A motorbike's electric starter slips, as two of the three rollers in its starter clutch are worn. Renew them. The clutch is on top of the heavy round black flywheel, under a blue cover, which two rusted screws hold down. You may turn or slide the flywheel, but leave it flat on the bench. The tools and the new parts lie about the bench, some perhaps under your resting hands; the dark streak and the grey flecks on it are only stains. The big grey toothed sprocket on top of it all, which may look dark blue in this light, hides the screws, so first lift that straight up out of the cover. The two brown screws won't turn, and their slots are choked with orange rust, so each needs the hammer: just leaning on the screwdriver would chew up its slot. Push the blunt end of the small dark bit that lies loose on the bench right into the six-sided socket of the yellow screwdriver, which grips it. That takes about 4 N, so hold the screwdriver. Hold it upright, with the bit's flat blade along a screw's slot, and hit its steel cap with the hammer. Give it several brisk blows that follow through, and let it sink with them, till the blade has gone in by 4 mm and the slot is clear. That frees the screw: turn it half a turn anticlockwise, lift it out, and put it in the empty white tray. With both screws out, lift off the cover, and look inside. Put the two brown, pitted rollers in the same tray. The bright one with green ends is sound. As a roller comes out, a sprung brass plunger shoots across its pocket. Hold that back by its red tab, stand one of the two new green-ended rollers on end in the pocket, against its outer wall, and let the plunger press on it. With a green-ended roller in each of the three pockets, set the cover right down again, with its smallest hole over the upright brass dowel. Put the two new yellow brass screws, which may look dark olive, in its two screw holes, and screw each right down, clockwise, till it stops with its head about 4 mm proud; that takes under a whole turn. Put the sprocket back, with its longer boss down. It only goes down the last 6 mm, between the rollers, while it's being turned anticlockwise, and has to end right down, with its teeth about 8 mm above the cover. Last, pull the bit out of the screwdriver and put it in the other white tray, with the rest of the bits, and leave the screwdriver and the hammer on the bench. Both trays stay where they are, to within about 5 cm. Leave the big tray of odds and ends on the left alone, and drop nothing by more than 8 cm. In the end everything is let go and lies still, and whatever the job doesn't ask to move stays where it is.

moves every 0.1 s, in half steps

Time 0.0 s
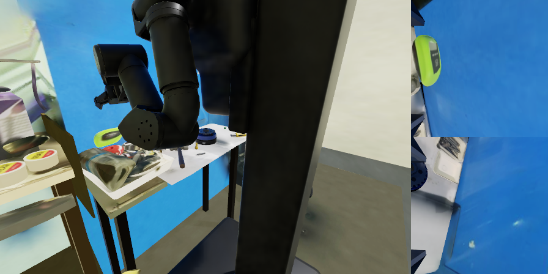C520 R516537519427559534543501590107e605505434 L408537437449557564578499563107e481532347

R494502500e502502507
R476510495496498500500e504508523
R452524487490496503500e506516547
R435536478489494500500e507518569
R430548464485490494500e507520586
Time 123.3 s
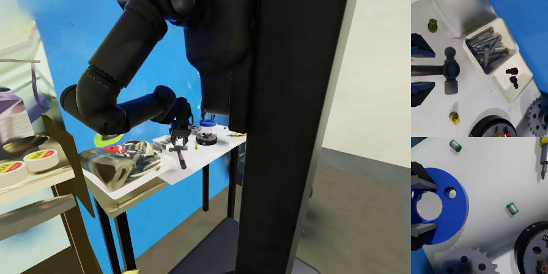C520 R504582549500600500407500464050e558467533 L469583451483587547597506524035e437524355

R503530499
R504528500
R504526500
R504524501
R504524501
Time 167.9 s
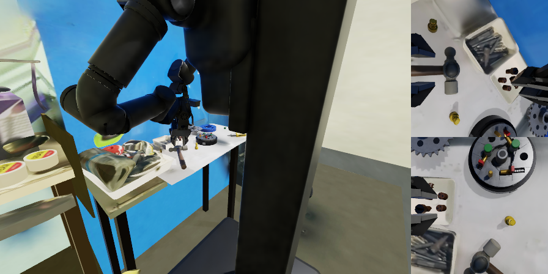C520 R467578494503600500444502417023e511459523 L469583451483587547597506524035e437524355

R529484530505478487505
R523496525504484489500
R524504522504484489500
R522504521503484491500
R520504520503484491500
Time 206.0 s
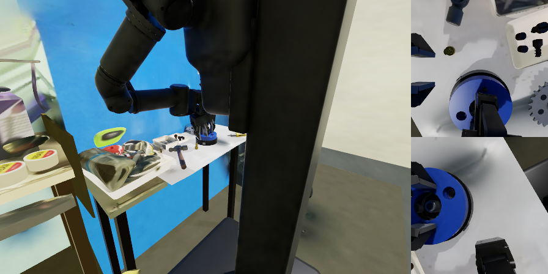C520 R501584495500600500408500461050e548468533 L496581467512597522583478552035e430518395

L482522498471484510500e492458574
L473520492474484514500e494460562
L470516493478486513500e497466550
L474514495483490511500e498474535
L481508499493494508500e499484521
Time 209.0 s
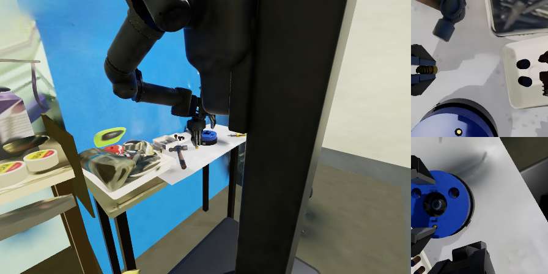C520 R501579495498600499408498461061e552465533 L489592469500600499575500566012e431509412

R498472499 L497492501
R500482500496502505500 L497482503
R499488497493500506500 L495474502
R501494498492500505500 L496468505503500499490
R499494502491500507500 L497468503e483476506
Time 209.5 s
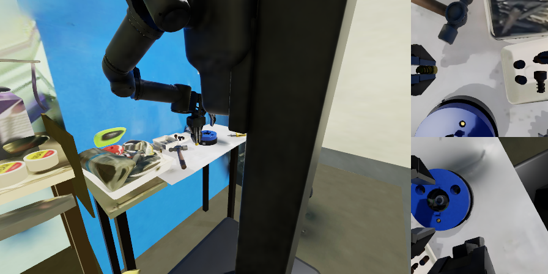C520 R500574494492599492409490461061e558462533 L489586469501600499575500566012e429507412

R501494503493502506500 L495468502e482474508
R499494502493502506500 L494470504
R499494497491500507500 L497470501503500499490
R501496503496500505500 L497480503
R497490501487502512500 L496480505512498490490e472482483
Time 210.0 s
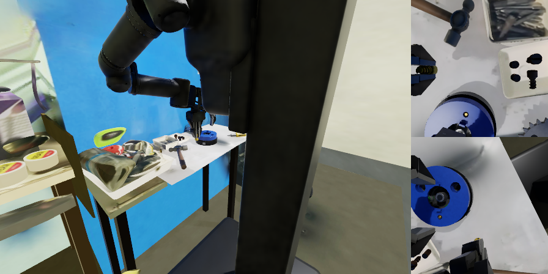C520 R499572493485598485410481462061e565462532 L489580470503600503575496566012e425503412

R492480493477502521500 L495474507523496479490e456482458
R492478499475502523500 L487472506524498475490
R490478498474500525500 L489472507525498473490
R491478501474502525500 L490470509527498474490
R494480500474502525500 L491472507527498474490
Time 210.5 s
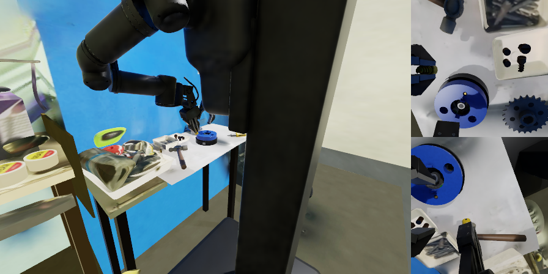C520 R496566491464585462418452470061e576462529 L487573472527593525569463562012e415501398

R492480499474502525500 L491472507527498474490
R492480497475502523500 L489472507527496474490
R492480497475502523500 L492472505525496473490
R492480497474500525500 L492474505525498473490
R494482498474500525500 L491474507527498474490
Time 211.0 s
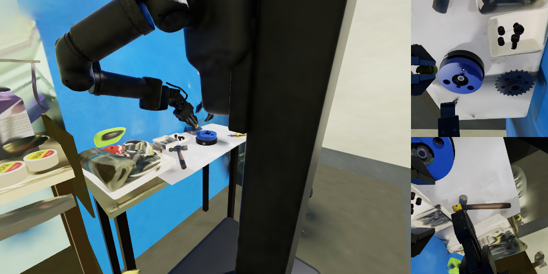C520 R494560490447565445430430484061e577464528 L487566474546576545557436551012e411500384

R493482495473500522500 L489474507525498473490
R494482493473500522500 L487476506525498473490
R494482493475498523500 L486476508526496475490
R494482493475498523500 L487478506524496475490
R492482493475500523500 L489476507525498473490
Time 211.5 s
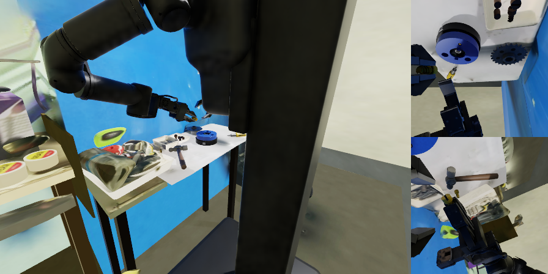C520 R491553488435532432451413506061e569468531 L485558476563546563534411531012e410500374

R492482493475500523500 L486476508524498475490
R495482492472498524500 L487478506524496475490
R492482493472498524500 L489478507525496473490
R493484491475500523500 L490478505525498473490
R496492492485500512500 L492486505517498483490
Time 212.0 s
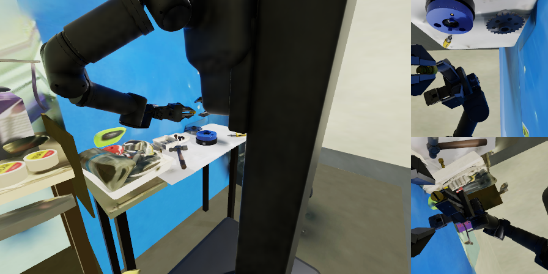C520 R489547487431501428471408527061e560475531 L483551478569514571511401510012e412503371

R500502496 L496492505510498489490
L497490503510500491490
L497492503509500493490
L497492503509500493490
L497490503510500491490
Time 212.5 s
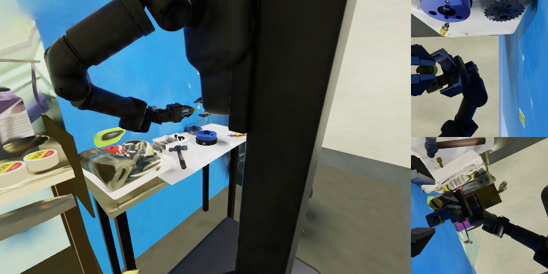C520 R489547486431500428471408528061e559475531 L482549479569503572503400502012e413505372

L497496503504500495490
hold
hold
hold
R500500500517500517466
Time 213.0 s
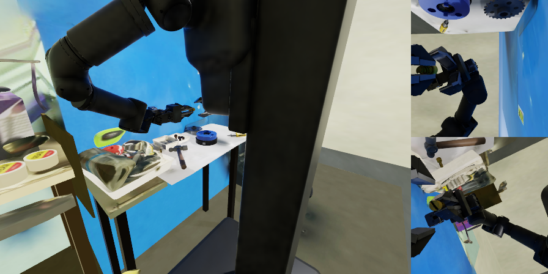C520 R489548486431500427473407525056e560475531 L482548479569501572501400500012e414505372

R500500500534500536466
R501496503538500542476
R500496500536500541493
R495496496519502524500
R493498491504502506500
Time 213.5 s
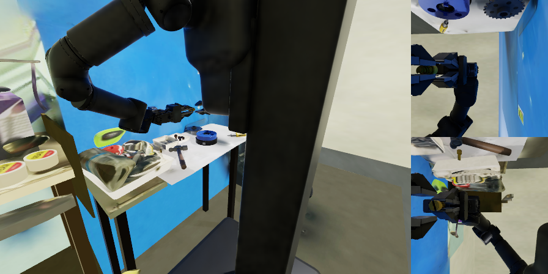C520 R489547486431500427500400500028e566474530 L482548479569501572501400500012e414505372

R493500491
R492500493
R492500493
R492502493
R495502492
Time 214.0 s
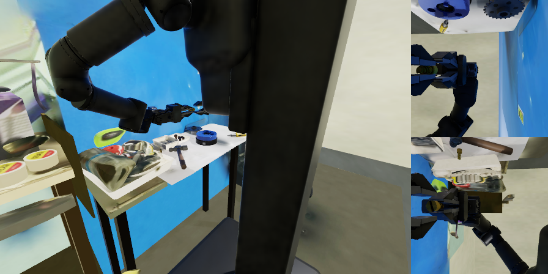C520 R487548484431500427501400500028e566475530 L482548479569501572501400500012e414505372

R496500494
R496500494
R494500493
R493500491
R493500491
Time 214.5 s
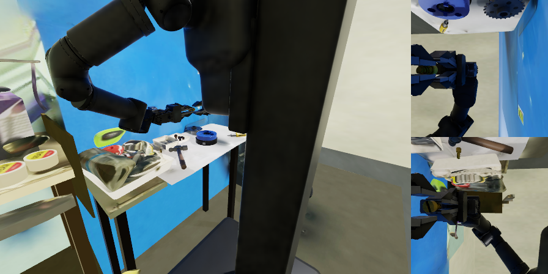C520 R485548483431500427500400499028e565475530 L482548479569501572501400500012e414505372

R493500491
R492500493
R496500494
R499500497500500500471
R501500498500500500471
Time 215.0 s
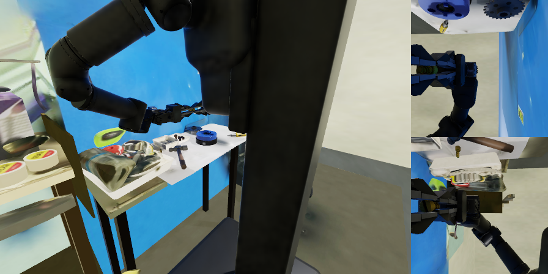C520 R484548482431500427501400500018e564476531 L482548479569501572501400500012e414505372

R500500500500500500483
R500500500500500500483
R500500500500500500483
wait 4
L500500500500500500518
L500500500500500500518
L500500500500500500516
L501500498500500500505
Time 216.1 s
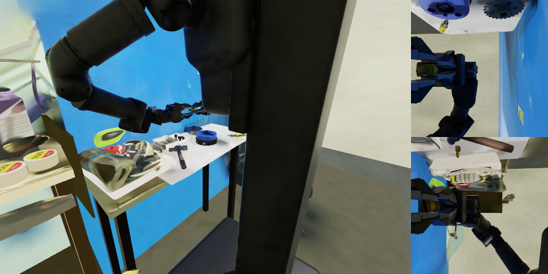C520 R484548482431500427501400500018e564476531 L482548479569501572501400500028e414505372

hold
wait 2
R503500503 L495504490499498502500
R508500507 L490508479496498505500
R511500510 L489512472493500506500
R512502513 L489512472493500506500
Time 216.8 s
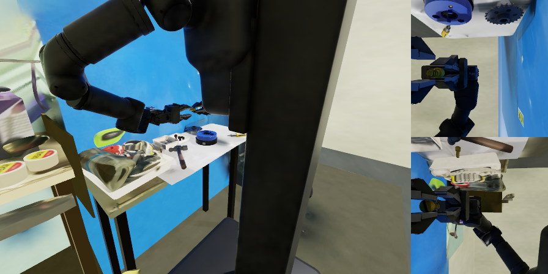C520 R485548483431500427501400500018e565475530 L480549475569505573504400503029e413504368

R510502512 L491512473493500506500
R510506508507502494490 L498516476491500507500
R511510506510502489490 L506520479488500510500
R511508504509502486490 L508520479488500510500
R510508502511502487490 L508520477490502511500
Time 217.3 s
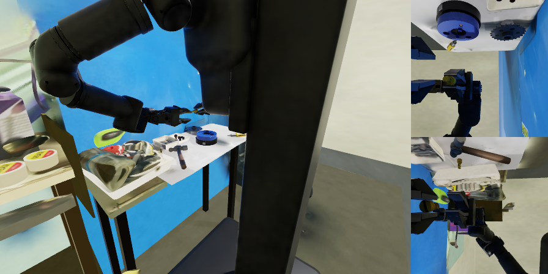C520 R488550484431510428492401493018e568473530 L480554470568517571512401512029e412501364

R508504503508502490490 L506516483492500510500
R508504503508502490490 L506514483490500509500
R508508503510502489490 L508518479488500510500
R510508502511504487490 L508520479488500510500
R510508502511504487490 L508520479490500511500
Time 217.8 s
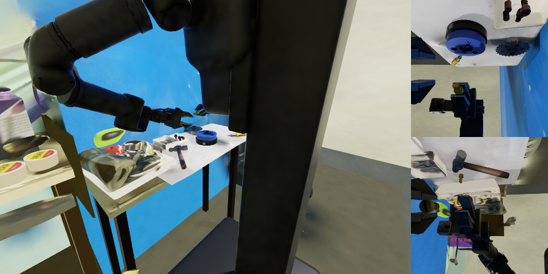C520 R490552485431525431481403484018e573470529 L482558465566530569521405522029e412500361

R508504503508502490490 L506516483493500508500
R506504502508502490490 L507516481491500507500
R508506503509502488490 L508520479488500510500
R510506502509502488490 L510520478488500510500
R508508503511504487490 L510520478488500510500
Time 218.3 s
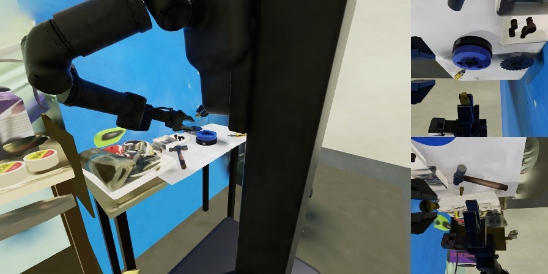C520 R492555485434538435470408476018e578468528 L484563461562543566530409530029e412499359

R506506500508502490490 L507516481490500509500
R506504500507502492490 L507516481491500507500
R509508503510502489490 L508520479490500511500
R510508502511504487490 L510522478488500510500
R508506501511504487490 L510520478488500510500
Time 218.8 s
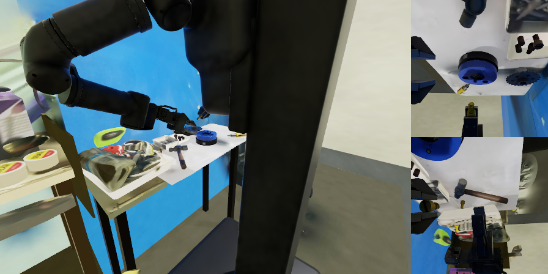C520 R494557486437551441460414469018e582467526 L485568456558554561538416539029e412499358

R506504500508502490490 L509516482491500507500
R510510502513502483490 L506506489
R518518504520504473490 L501504496
R518516502523506472490
R518516504523506472490
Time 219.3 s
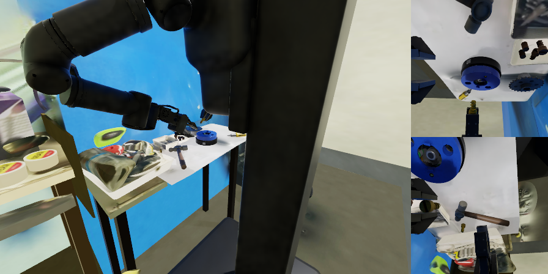C520 R498562487449572453442431457018e585466524 L486569454557557559540418541029e412500358

R518518502523506472490
R518518502523504472490
R520516499523504472490
R515516499522504474490
R508510495512502485490
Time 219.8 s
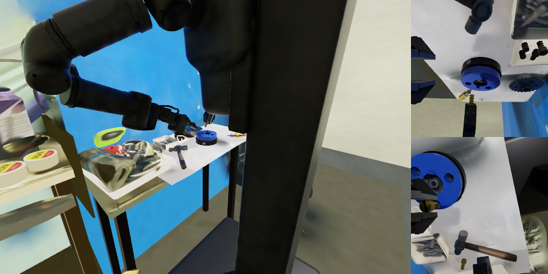C520 R502566488467590472426457449018e584466525 L486569454557557559540418541029e412500358

R510510495510502484490
R517514500516504480490
R514512497515502482490
R514512497513500483490
R511512498513500483490
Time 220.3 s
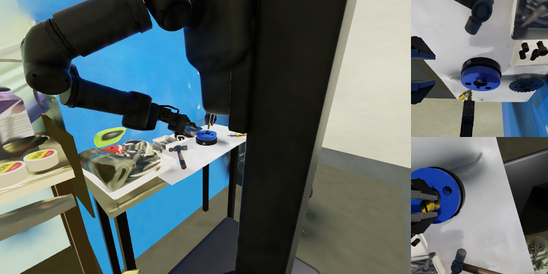C520 R505570489482597486419477447018e578466528 L486569454557557559540418541029e412500358

R512512496510502484490
R510510495509502486490
R508506496505500491490
R506504496505500493490
R508506501507502492490
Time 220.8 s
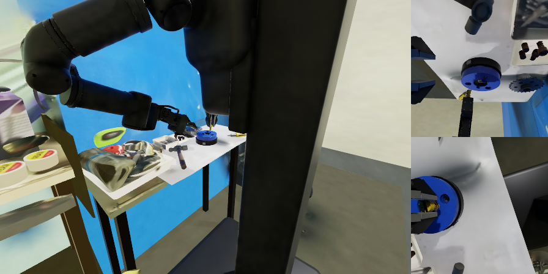C520 R507572489491599493416489447018e571467530 L486569454557557559540418541029e412500358

R507508498508502490490
R509508499508500490490
R508506496506500489490
R507506498508502490490
R503506499504500495490
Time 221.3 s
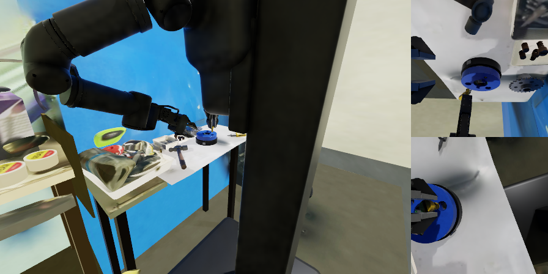C520 R509573490499600500415499448018e565468531 L486569454557557559540418541029e412500358

R501508496
R500508500
R500508500
R499510502
R499510502
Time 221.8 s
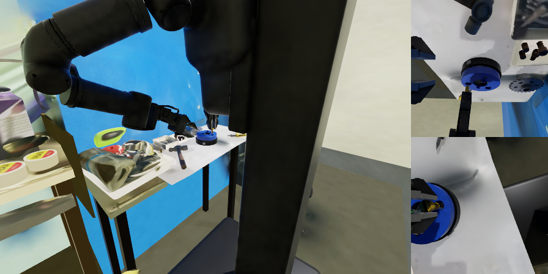C520 R509576489500600500415500447018e564469532 L486569454557557559540418541029e412500358

R500506500
hold
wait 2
R499502502
R499506502
R500508504
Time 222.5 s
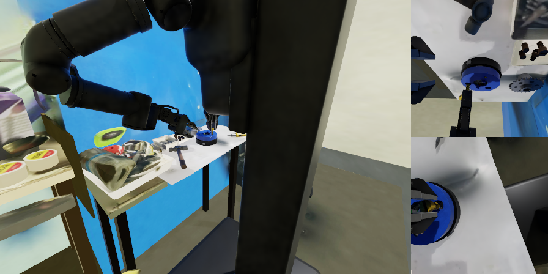C520 R509577489500600500415500447018e563469532 L486569454557557559540418541029e412500358

R501510503
R502510501
R503508499
R500508500
R500508500
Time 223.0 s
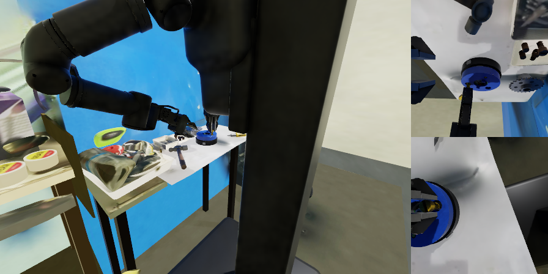C520 R509579490500600500415500447018e562470532 L486569454557557559540418541029e412500358

R502506501
R502506501
R500506500
R500506500
R500506500
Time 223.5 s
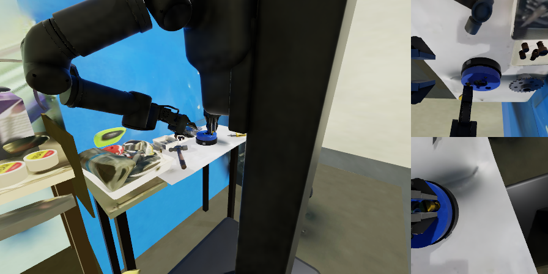C520 R509580489500600500415500447018e561471532 L486569454557557559540418541029e412500358

R500500500
hold
R500498500
R502496501
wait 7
R502500501
R502502501
hold
R500504500
R500506500
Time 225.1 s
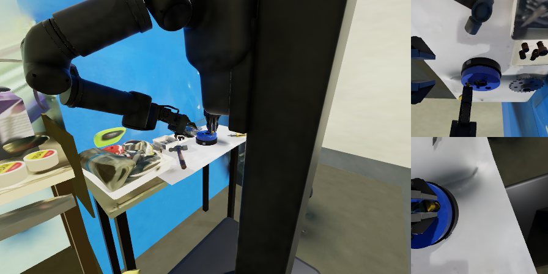C520 R509580490500600500415500447018e561471532 L486569454557557559540418541029e412500358

R500508500
R500500500
hold
R500498500
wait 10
R498500499
hold
hold
hold
hold
hold
hold
R498500499
hold
hold
hold
hold
R500502500
R499504502
R499506502
R500506500
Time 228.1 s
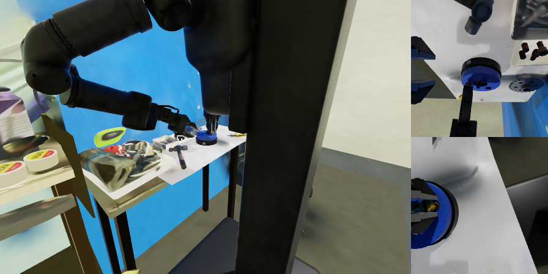C520 R509580490500600500415500447018e561471532 L486569454557557559540418541029e412500358

R500506500
R500506500
R500506500
R500508500
R500508500
